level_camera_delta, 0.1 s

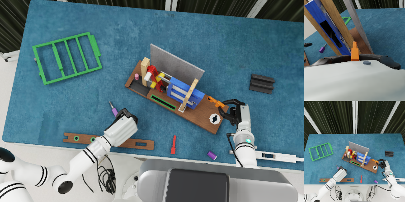R 240 977 193, -78 31 54, 62 41 67, 11, tips -9 85 130, -7 120 136, -15 90 84, -33 89 79, -52 94 76. L -106 1028 161, -12 74 66, 93 -14 34, 27, tips -7 68 135, -5 118 142, 6 84 87, 23 85 82, 42 91 79. Camera 1118, 0 98 21, 100 0 0

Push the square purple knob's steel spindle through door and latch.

R498502503515493493489t500500500i500500500m500500500r500500500 L490528499509491510507t500501500i500499500
